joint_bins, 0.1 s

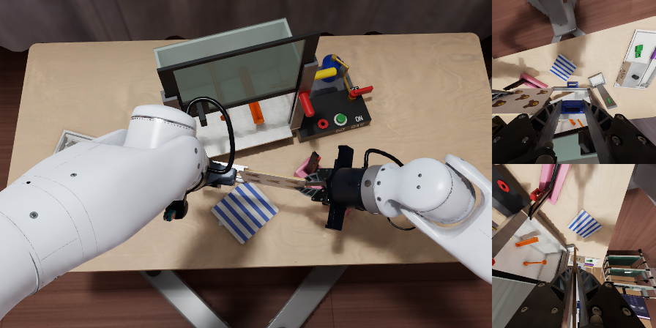R joints -33 -16 24 -118 -133 -31 -39, 387 -104 223, 25 66 -71, -96 24 -11, 4. L joints -62 -76 62 -110 -1 -35 -21, 405 69 282, 20 -12 -97, 25 97 -7, 34. Camera 174 7 990, 32 -2 -95, -5 -100 0

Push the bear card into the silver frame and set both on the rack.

128 124 128 129 128 125 130 0 128 128 128 128 128 128 128 0
